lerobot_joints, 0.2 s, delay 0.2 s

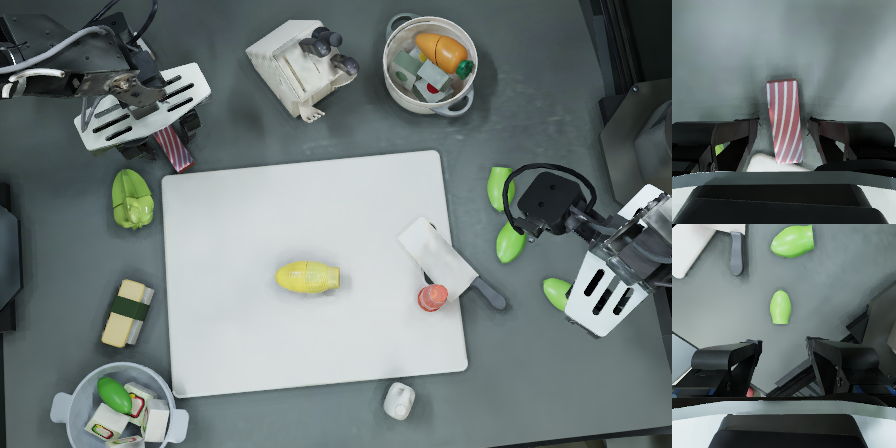R joints 32 -19 43 6 66 77, -145 -291 113, -7 -8 -99, 70 -71 1, 42. L joints 23 8 35 0 48 -88, 114 173 16, -1 2 -100, 33 -94 -2, 40. Camera -186 6 846, 20 -3 -98, -15 -99 0
{"right_j1.pos": 32.5, "right_j2.pos": -19.1, "right_j3.pos": 43.4, "right_j4.pos": 5.8, "right_j5.pos": 66.5, "right_j6.pos": 76.9, "right_grip.pos": 67, "left_j1.pos": 23.2, "left_j2.pos": 7.6, "left_j3.pos": 35.3, "left_j4.pos": 0.2, "left_j5.pos": 47.9, "left_j6.pos": -87.7, "left_grip.pos": 63}

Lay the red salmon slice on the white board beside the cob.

{"right_j1.pos": 32.5, "right_j2.pos": -19.1, "right_j3.pos": 43.4, "right_j4.pos": 5.8, "right_j5.pos": 66.5, "right_j6.pos": 76.9, "right_grip.pos": 68, "left_j1.pos": 23.2, "left_j2.pos": 7.7, "left_j3.pos": 35.3, "left_j4.pos": 0.2, "left_j5.pos": 47.9, "left_j6.pos": -87.7, "left_grip.pos": 35}
